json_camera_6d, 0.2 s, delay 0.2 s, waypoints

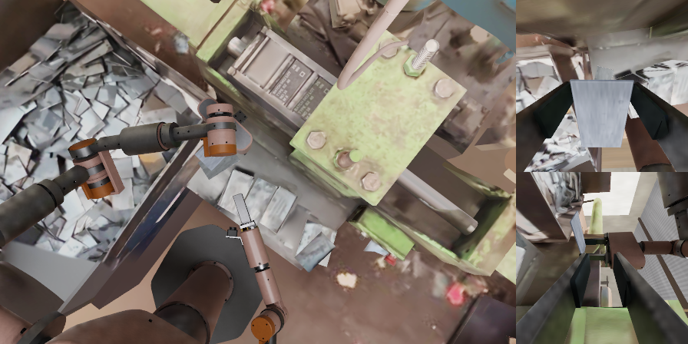R -46 68 1064, -32 -94 8, 0 -9 -100, 26. L -75 -94 1130, 0 8 100, 72 69 -6, 62. Camera 1329, 0 -8 -100
{"right": {"position": [-0.046, 0.068, 1.064], "rotation": [-0.946, 0.322, -0.030, 0.002, -0.088, -0.996], "gripper": 0.026}, "left": {"position": [-0.075, -0.094, 1.130], "rotation": [0.695, -0.716, 0.062, 0.719, 0.693, -0.055], "gripper": 0.062}}

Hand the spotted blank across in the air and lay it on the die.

{"right": {"position": [-0.086, 0.028, 1.068], "rotation": [-0.947, 0.321, -0.029, 0.002, -0.084, -0.997], "gripper": 0.026}, "left": {"position": [-0.067, -0.111, 1.069], "rotation": [0.563, -0.824, 0.063, 0.826, 0.561, -0.048], "gripper": 0.055}}
